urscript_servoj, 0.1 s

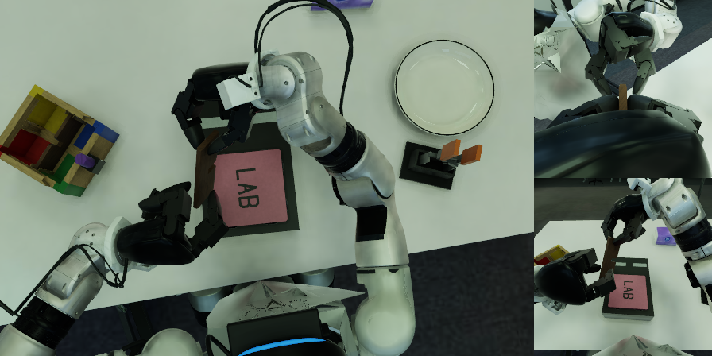R joints -83 -20 27 21 1 44 72, 274 50 233, -79 45 -41, 55 82 -16, 8, tips -27 80 125, -26 94 120, -56 44 53. L joints -71 105 -85 -41 63 6 63, 222 75 190, 69 -49 -52, -51 -85 13, 31, tips 24 64 122, 29 107 124, 53 41 49. Camera 154 -9 780, 12 -2 -99, -16 -99 0
servoj([-1.4547, -0.3528, 0.4710, 0.3592, 0.0168, 0.7728, 1.2565]) # right
rq_move(235) # right
set_thumb([-0.027, 0.080, 0.125]) # right
set_index([-0.026, 0.094, 0.120]) # right
set_middle([-0.056, 0.044, 0.053]) # right
servoj([-1.2378, 1.8324, -1.4791, -0.7190, 1.1038, 0.1050, 1.1082]) # left
rq_move(172) # left
set_thumb([0.024, 0.064, 0.122]) # left
set_index([0.029, 0.107, 0.124]) # left
set_middle([0.053, 0.041, 0.049]) # left

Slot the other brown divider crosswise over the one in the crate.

servoj([-1.4547, -0.3529, 0.4710, 0.3593, 0.0169, 0.7723, 1.2596]) # right
rq_move(255) # right
set_index([-0.026, 0.095, 0.121]) # right
servoj([-1.2364, 1.8292, -1.4793, -0.7235, 1.1175, 0.1132, 1.0966]) # left
rq_move(255) # left
set_thumb([0.020, 0.076, 0.119]) # left
set_index([0.026, 0.095, 0.121]) # left
